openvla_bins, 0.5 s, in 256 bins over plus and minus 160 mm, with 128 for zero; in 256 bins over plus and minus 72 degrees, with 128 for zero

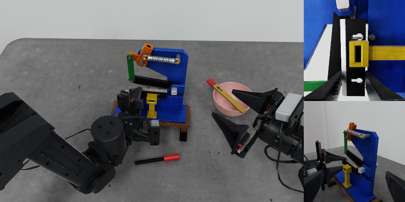R 154 8 541, -76 -49 43, 65 -55 52, 80. L -34 -16 676, 30 -71 64, 0 67 75, 30. Camera 618, 0 -67 -74

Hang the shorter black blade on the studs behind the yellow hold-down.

128 128 128 128 128 128 228 128 134 132 128 128 128 1
